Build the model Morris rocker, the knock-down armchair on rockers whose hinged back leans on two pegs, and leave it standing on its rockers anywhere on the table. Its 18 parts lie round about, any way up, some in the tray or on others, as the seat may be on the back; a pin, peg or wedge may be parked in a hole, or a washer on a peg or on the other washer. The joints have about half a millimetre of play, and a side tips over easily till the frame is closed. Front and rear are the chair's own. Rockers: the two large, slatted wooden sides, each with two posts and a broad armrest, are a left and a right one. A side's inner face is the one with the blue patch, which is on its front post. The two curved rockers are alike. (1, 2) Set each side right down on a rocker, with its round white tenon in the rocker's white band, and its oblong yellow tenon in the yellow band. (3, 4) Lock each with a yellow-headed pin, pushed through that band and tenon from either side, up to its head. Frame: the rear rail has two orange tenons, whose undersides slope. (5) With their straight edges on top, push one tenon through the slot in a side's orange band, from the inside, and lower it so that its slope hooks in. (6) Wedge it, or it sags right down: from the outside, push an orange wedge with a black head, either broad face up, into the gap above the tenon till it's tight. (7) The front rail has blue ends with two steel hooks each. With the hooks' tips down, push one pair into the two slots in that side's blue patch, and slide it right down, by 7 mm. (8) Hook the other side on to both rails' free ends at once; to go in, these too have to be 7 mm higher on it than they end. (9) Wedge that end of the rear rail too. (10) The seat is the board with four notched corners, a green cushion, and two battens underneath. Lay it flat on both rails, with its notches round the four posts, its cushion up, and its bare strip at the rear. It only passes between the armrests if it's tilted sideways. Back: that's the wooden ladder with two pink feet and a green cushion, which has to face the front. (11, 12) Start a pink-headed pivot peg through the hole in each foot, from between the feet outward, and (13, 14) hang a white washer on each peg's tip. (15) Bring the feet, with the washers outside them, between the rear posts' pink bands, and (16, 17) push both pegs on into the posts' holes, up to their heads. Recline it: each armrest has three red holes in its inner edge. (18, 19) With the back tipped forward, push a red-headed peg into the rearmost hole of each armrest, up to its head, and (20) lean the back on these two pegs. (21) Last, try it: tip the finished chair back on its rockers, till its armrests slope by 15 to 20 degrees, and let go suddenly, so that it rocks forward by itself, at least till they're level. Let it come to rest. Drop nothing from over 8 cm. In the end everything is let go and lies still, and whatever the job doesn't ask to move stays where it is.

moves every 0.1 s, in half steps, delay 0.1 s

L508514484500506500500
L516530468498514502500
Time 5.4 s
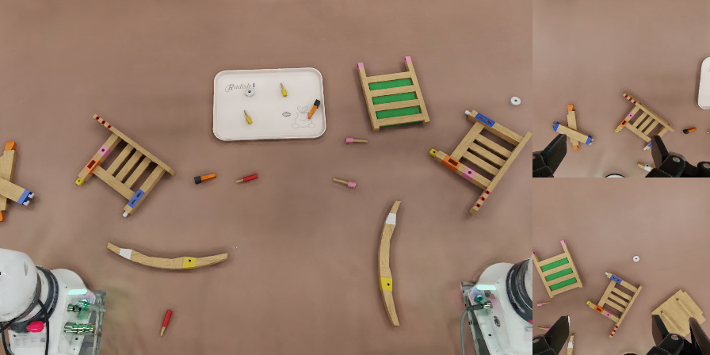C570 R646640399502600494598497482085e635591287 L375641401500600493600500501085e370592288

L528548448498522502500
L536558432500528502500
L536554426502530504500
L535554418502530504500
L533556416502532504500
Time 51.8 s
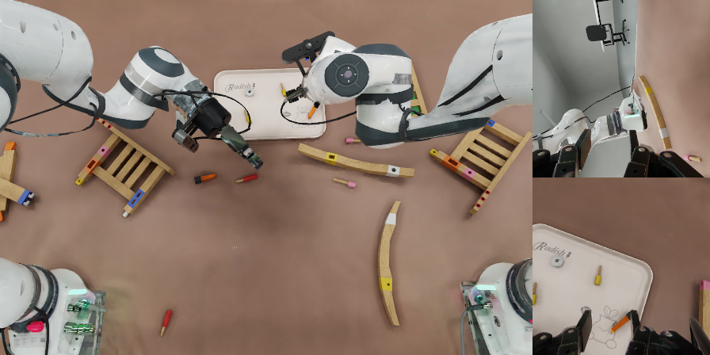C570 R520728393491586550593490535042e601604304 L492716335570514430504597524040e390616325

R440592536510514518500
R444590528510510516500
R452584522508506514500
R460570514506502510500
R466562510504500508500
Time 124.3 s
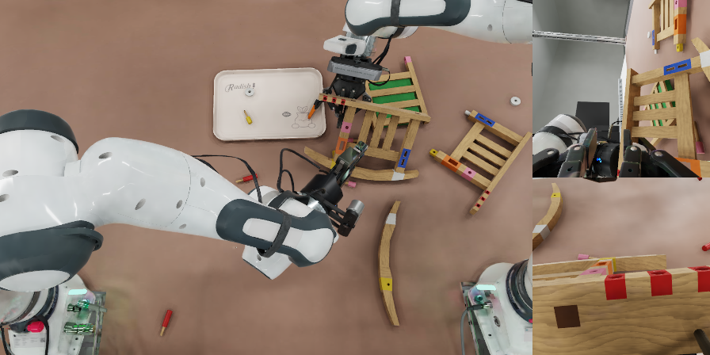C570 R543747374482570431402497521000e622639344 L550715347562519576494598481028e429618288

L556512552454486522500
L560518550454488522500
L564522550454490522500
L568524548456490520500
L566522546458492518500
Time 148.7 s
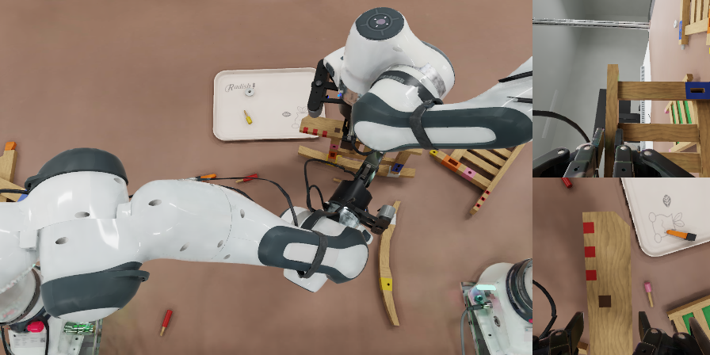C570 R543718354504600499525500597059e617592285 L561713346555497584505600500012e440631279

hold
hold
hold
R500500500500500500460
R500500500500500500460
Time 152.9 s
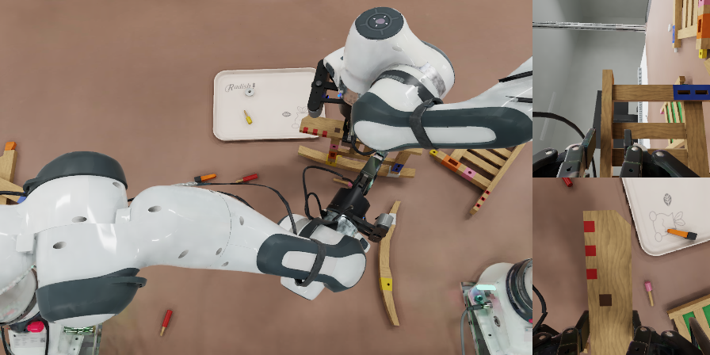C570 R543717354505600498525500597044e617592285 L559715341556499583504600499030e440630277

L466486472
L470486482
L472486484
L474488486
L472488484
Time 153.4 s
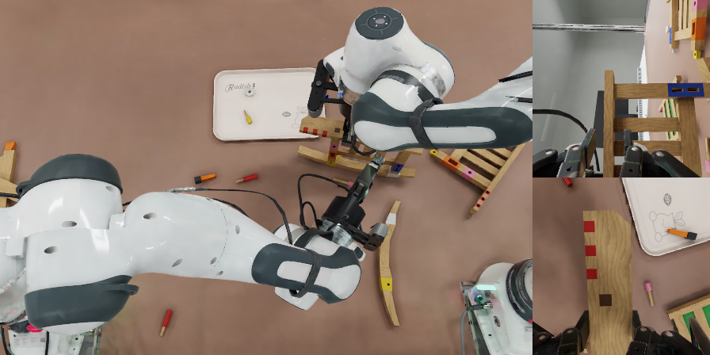C570 R543717354505600498525500597044e617592285 L557715337556499583503600499030e439628275

L472488482500498494500
L476488484500498494500
L478488488500498494500
L482488494500498494500
L482488496500498494500
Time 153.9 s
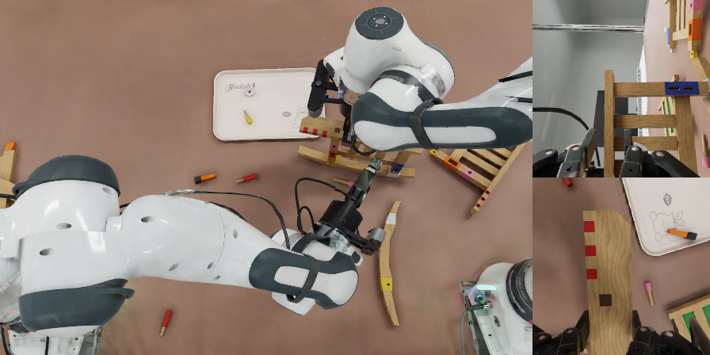C570 R543717354505600498525500597044e617592285 L555715335555499583502600499030e438627275

L484488498500498494500
L484488498500498494500
L486488496500498494500
L490492496
L494496498
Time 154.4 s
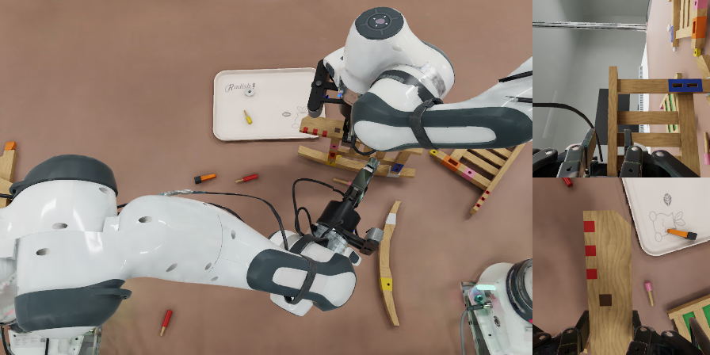C570 R543717354505600498525500597044e617592285 L554714335555498584505600500030e437626274

hold
hold
hold
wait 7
L494500478498498496500
L486500456498496494500
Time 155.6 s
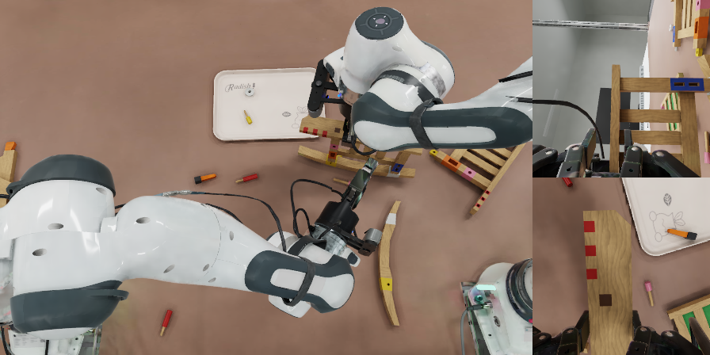C570 R543717354505600498525500597044e617592285 L553713335554498584506600499030e437625273

L470500430494490488500
L457500414492488486500
L455500418492490486500
L440502432490486482500
L424504448488482478500
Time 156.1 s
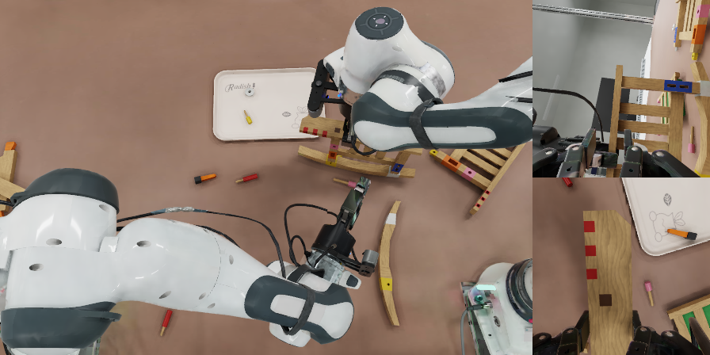C570 R543717354505600498525500597044e617592285 L547714322547497588515599496030e437625269

L430504466488484480500
L424506478486482476512
L416508485484478474512
L426506492486480476512
L422508495486480476500
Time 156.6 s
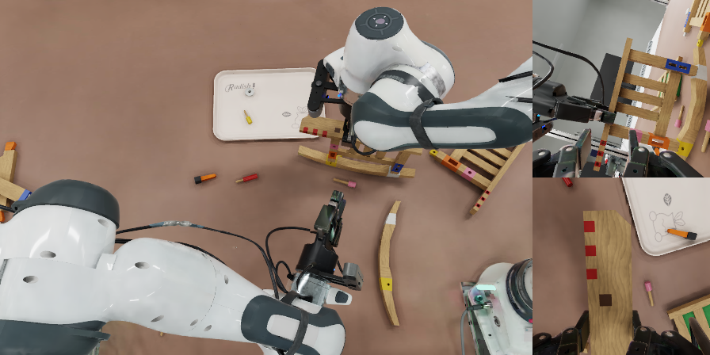C570 R543717354505600498525500597044e617592285 L532717317533498594531595491042e436624266

L416510501484478472500
L428508504486482476500
L426510510486480474500
L422512517484478472500
L436510518486482476500
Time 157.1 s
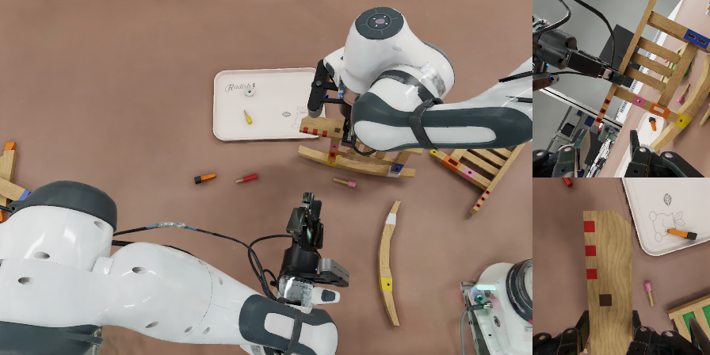C570 R543717354505600498525500597044e617592285 L518721318519502598548587489042e436623266

L434512526484480474500
L428514534480478472500
L442510530484482476500
L438512534482480474500
L434518538480478472500
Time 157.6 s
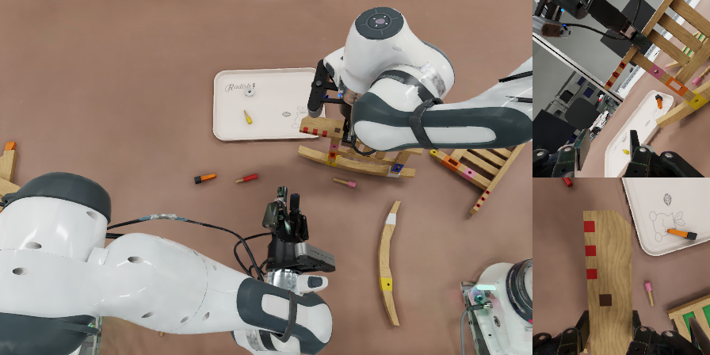C570 R543717354505600498525500597044e617592285 L506723324506507600563577491042e434621268

L446518528480482476500
L442520532478482474500
L436522534478478470500
L446518528480484474500
L440520532480482472500
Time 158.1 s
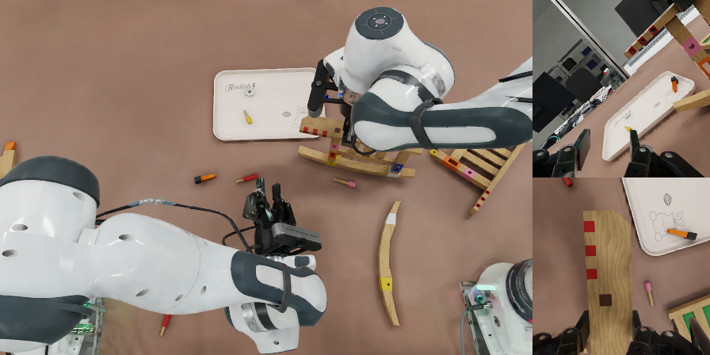C570 R543717354505600498525500597044e617592285 L494727331493515599576565496042e432618272

L434522534478480470500
L446518526480482474500
L442518530478480472500
L436520532478478468500
L448516524480484474500
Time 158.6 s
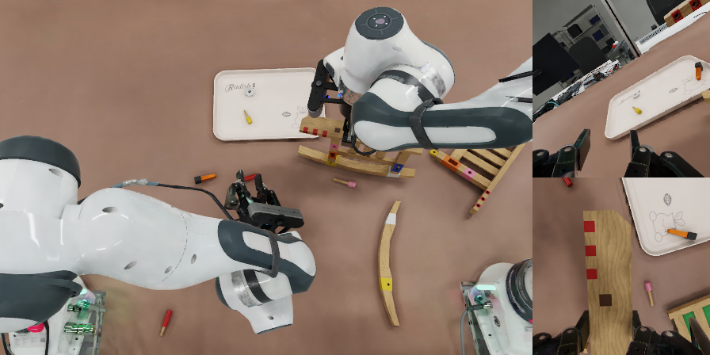C570 R543717354505600498525500597044e617592285 L483731337482526595586551502042e427614277

L444516532480480472500
L440520538478478468500
L456514528482484474500
L456516540480480470500
L456518548480476468500
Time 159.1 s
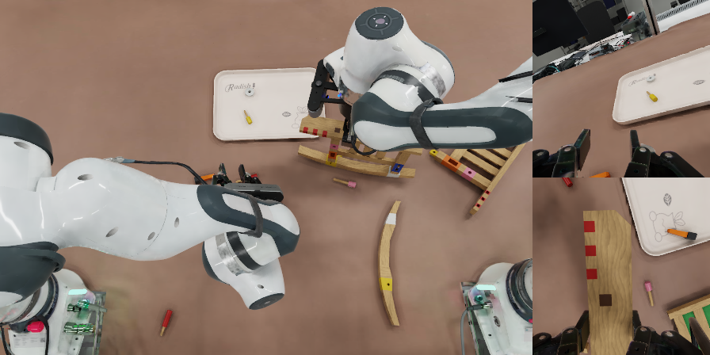C570 R543717354505600498525500597044e617592285 L472735344475538589592537510042e422610283

L462524562476472462500
L466526574476470460500
L479528584476470458500
L493528586476470458500
L506518562482478470500
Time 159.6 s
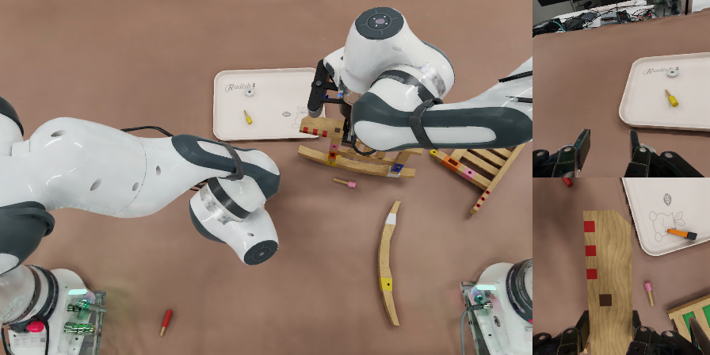C570 R543717354505600498525500597044e617592285 L465741358469556577595517526042e417608289

L534516558486482474500
L556516558488486476500
L566520554488488478500
L576526558490490482500
L578532559490492486500
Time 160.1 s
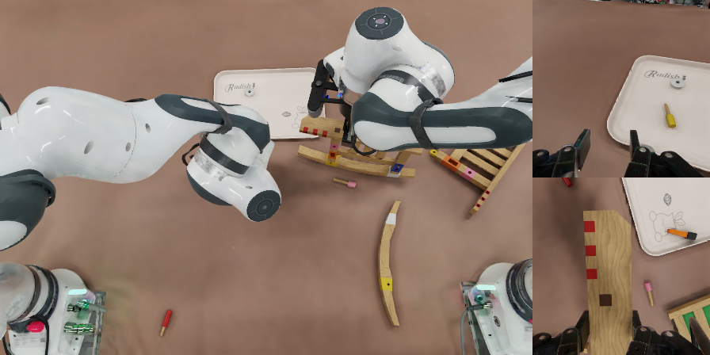C570 R543717354505600498525500597044e617592285 L469742367470565569593505536042e415609295

L578532555490496490500
L572532548492498494500
L560526540492500496500
L552522534494502498500
L548518530494502498500
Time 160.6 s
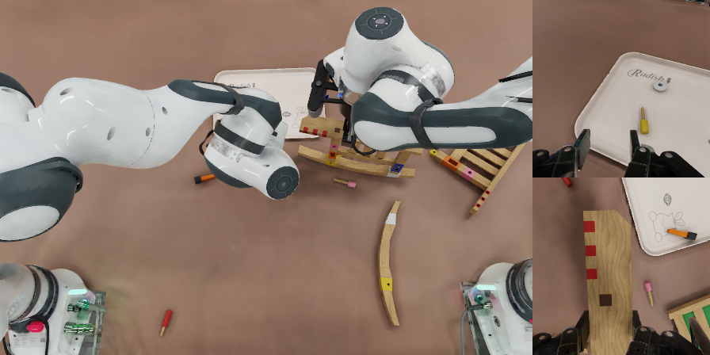C570 R543717354505600498525500597044e617592285 L478745374470568566591501541042e419614299

L544514528494504498500
L540512526494504498500
L536512526494504500500
L536512524494504500500
L536514524494504500500
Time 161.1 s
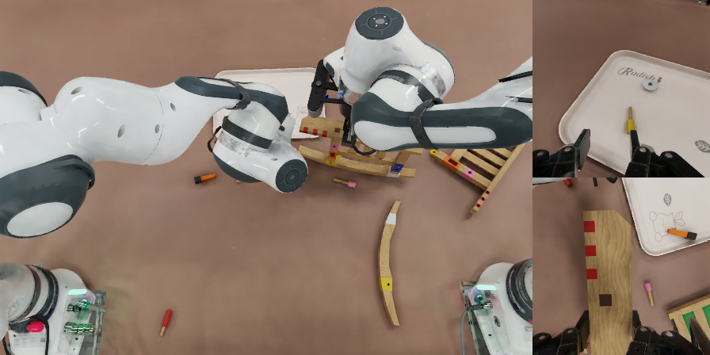C570 R543717354505600498525500597044e617592285 L482746376470569566591499542042e421617301

L532514522494504500500
L528512520494504500500
L522510516494504500500
L520510514494504500500
L518508514494506502500
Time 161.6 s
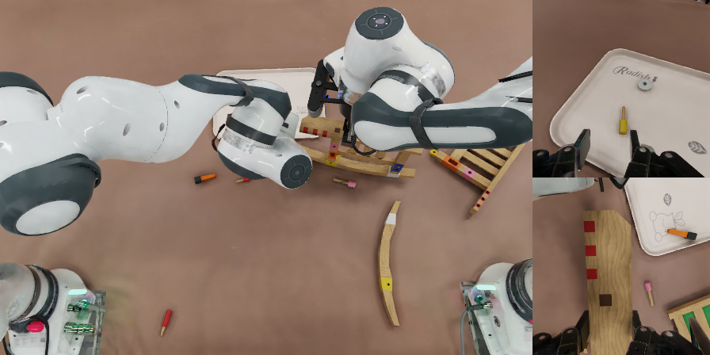C570 R543717354505600498525500597044e617592285 L483747377470570565590499543042e422618302

L518508512494506502500
L518508510496504500500
L514508506
L508506502
L504504498
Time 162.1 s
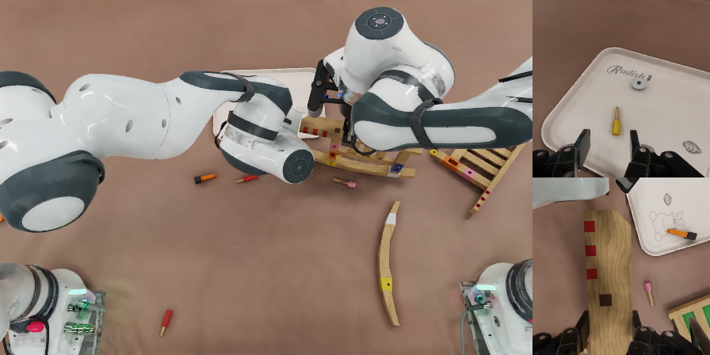C570 R543717354505600498525500597044e617592285 L486748379471571564591500541042e423620303

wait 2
L498496500
L498496500
L498496500
L498496500
L498496500
L496496500
L498496500
L496498502
L496502502
L496508506502502500500
L494514510
L492524518
L490530524
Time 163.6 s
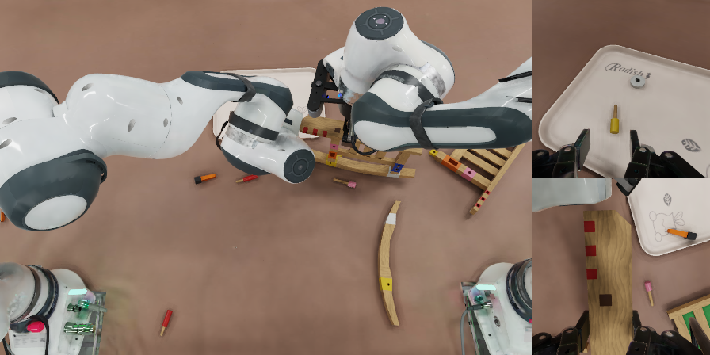C570 R543717354505600498525500597044e617592285 L486749379471571564591500541042e423620304

L492530524
L494528526
L498526526504504500500
L502522526504506500500
L504520526506506500500
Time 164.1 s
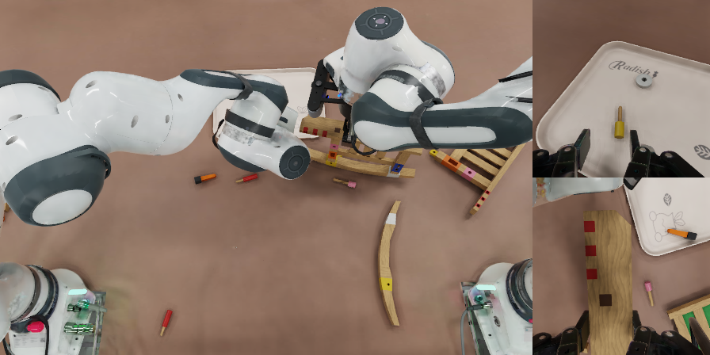C570 R543717354505600498525500597044e617592285 L483753381470572563591501542042e423622305

L504520526506506500500
L504520526506504500500
L506518524506504500500
L506516522506504498500
L506514520506504498500
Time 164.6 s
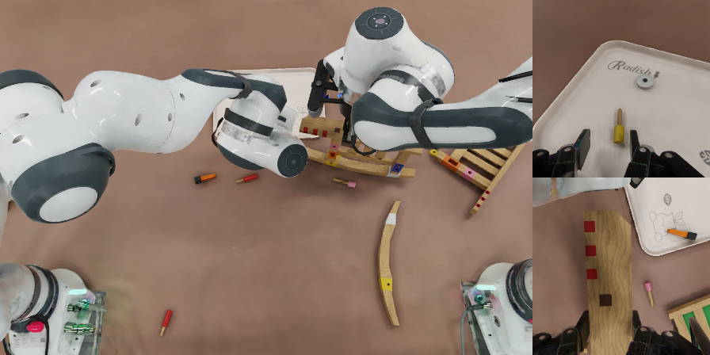C570 R543717354505600498525500597044e617592285 L482755383470572563591502541042e424623306

L506510518504504498500
L506508516506504498500
L508508516506504500500
L508508514506504500500
L508508514506504500500
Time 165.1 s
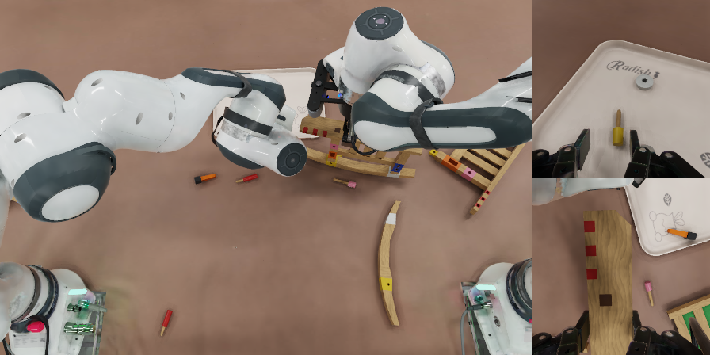C570 R543717354505600498525500597044e617592285 L482755384471572563591501541042e424624307

L506508510
L504506508
L504504504
hold
L502496498
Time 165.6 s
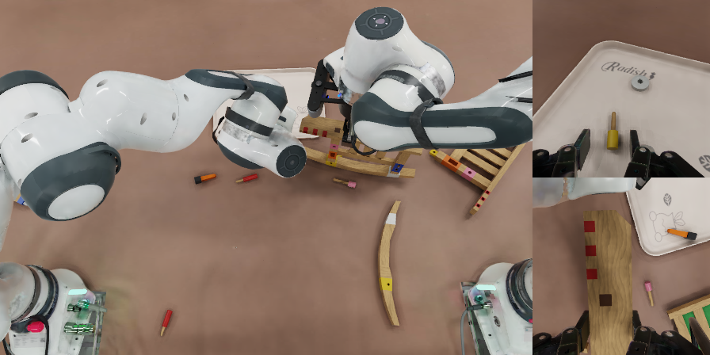C570 R543717354505600498525500597044e617592285 L483757386471571565592501540042e425625307

L500496498
L500496496
L500496498
L498496498
L498496498
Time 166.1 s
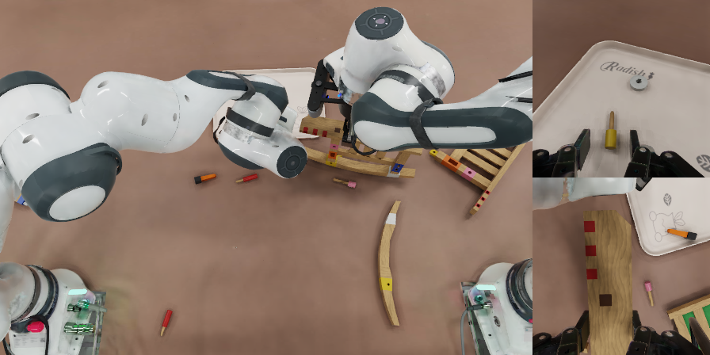C570 R543717354505600498525500597044e617592285 L483756386472570565592500540042e425625307

L496496498
L496496498
L496496498500500500460
L498496498500500500460
L498498498500500500460
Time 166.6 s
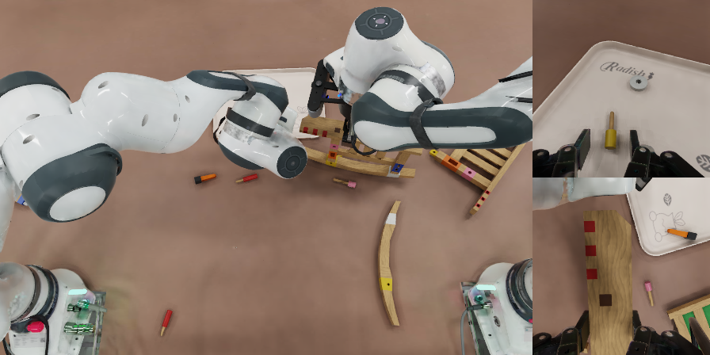C570 R543717354505600498525500597044e617592285 L483756386472570565592500540028e425625307

L498498498500500500472
L498498498500500500486
L498498498500500500489
L498498498500500500489
L498498498500500500489
L496498498
L496498498
L496500498
L496500498
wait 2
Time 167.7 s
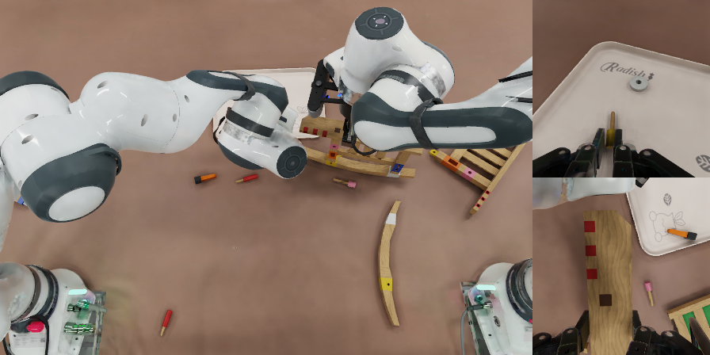C570 R543717354505600498525500597044e617592285 L483756386472570565592500540011e425625307

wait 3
L500496500
L500490500
L500476500
L500464500
L490450502
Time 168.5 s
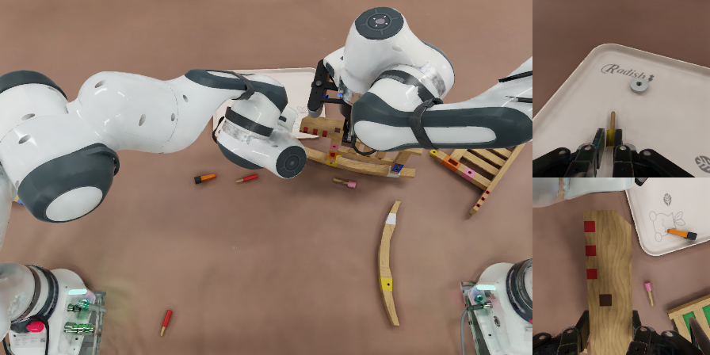C570 R543717354505600498525500597044e617592285 L483754386472570566592499540011e424623306

L478440504496502504490
L448446512494506506490
L422454519494508510490
L422470517492508510490
L418484521490512510490
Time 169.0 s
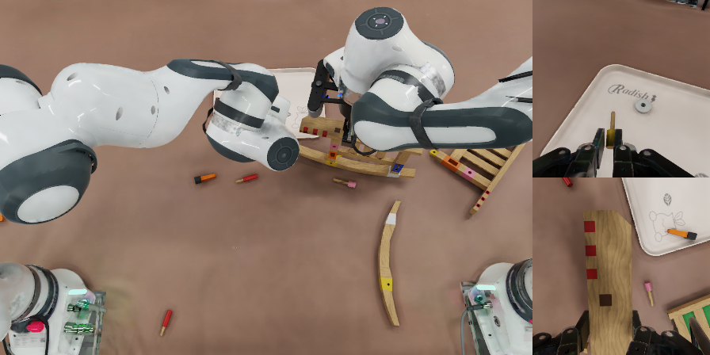C570 R543717354505600498525500597044e617592285 L476744388472569567592500539011e418617305

L416494521490516512490
L412496525490518512490
L408496527490524516490
L408494529488528520490
L424492524488526518490
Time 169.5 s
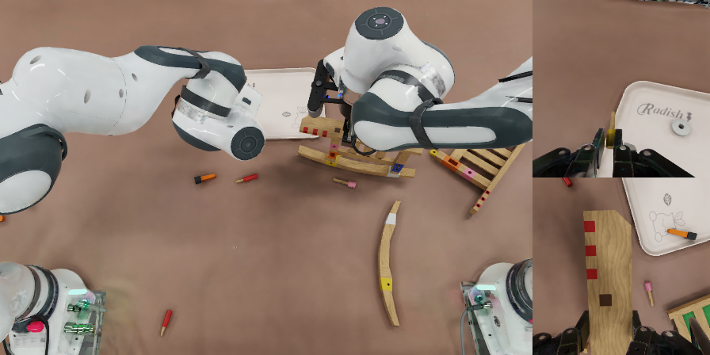C570 R543717354505600498525500597044e617592285 L460744393473569567595509529011e411611305

L430492522488530522490
L432490524488538526490
L438492524486544532490
L440492522486544534490
L446492522486546534490
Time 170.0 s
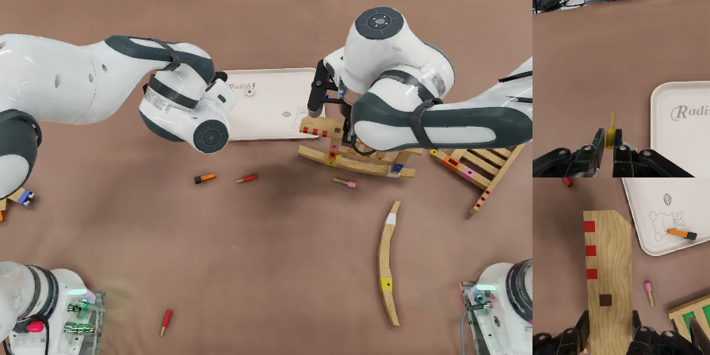C570 R543717354505600498525500597044e617592285 L446743397477570568597525507011e404607306

L454492520488546534490
L460492518488546534490
L466490518488546536490
L470490516490546536490
L474490518490546536490
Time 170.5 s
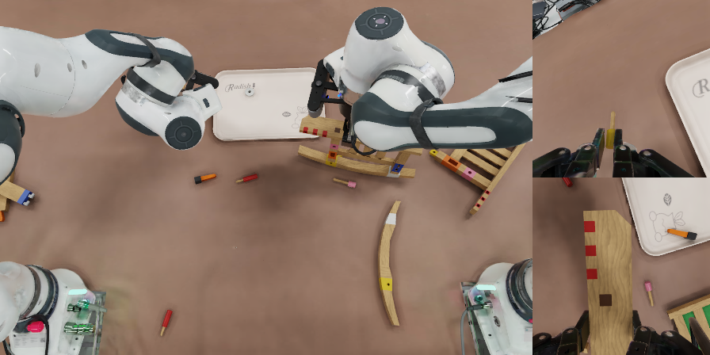C570 R543717354505600498525500597044e617592285 L438743399481570569587544479011e400605306

L476490516492546534490
L478490516492546534490
L478490514492546536490
L480490514492546536490
L484488514494546536490
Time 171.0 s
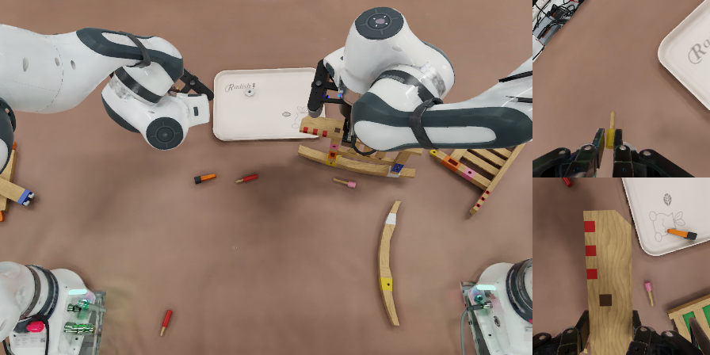C570 R543717354505600498525500597044e617592285 L433744400486570570567559455011e398604306

L486488514494546536490
L488488512496546536490
L488488512496546536490
L490488512496546536490
L490488510496546538490
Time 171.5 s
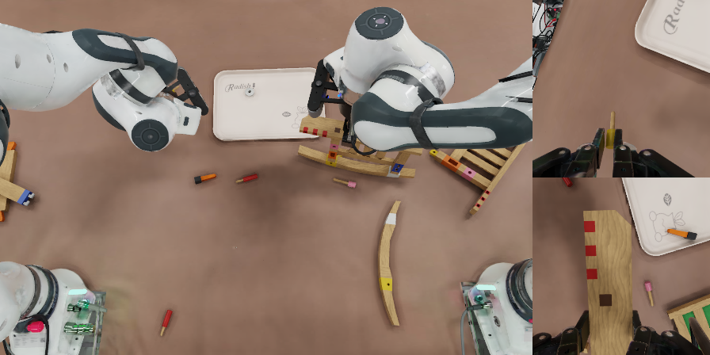C570 R543717354505600498525500597044e617592285 L431744400490570570538568437011e396604306

L494486510498546538490
L496486510498546538490
L500486508500546536490
L504486506500546536490
L510486502500546538490
